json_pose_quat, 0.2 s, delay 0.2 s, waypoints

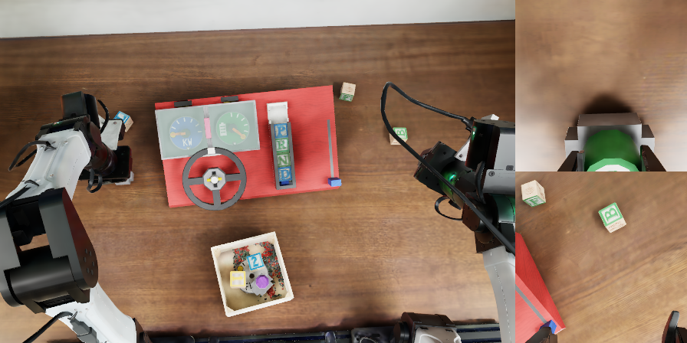R 288 -285 231, 60 -7 -80, -44 -87 -25, 50. L 369 313 35, 12 -1 -99, 3 -100 2, 26. Camera 34 36 895, 36 -2 -93, -4 -100 1
{"right": {"position": [0.288, -0.285, 0.231], "rotation": [0.048, -0.913, 0.255, -0.315], "gripper": 0.050}, "left": {"position": [0.369, 0.313, 0.035], "rotation": [0.008, 0.998, 0.015, 0.058], "gripper": 0.026}}

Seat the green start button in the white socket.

{"right": {"position": [0.288, -0.285, 0.230], "rotation": [0.048, -0.915, 0.251, -0.313]}, "left": {"position": [0.386, 0.293, 0.133], "rotation": [0.005, 0.997, 0.017, 0.076], "gripper": 0.000}}
